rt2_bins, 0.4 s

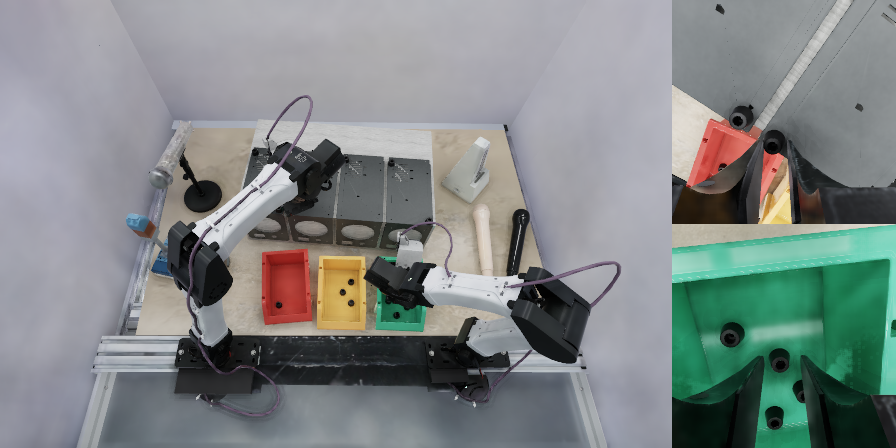R 157 -159 25, 49 -14 -86, -13 -99 9, 31. L 313 125 200, 43 33 -84, 49 -86 -9, 16. Camera -143 22 970, 47 -1 -88, 0 -100 1

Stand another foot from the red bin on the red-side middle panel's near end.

0 129 128 128 128 126 127 167 128 128 128 128 128 128 216
